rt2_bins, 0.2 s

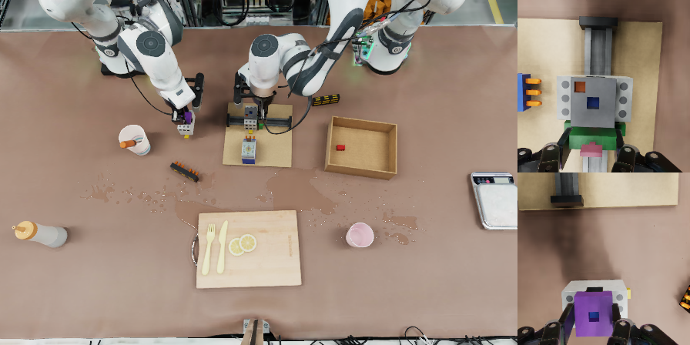R 310 -241 109, 0 -1 -100, 100 -5 0, 40. L 282 35 68, 1 -1 -100, -100 4 -1, 44. Camera 860 27 1056, -34 -1 -94, 0 100 -1

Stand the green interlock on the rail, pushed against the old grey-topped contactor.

0 128 128 128 128 128 128 253 128 127 128 128 128 128 242
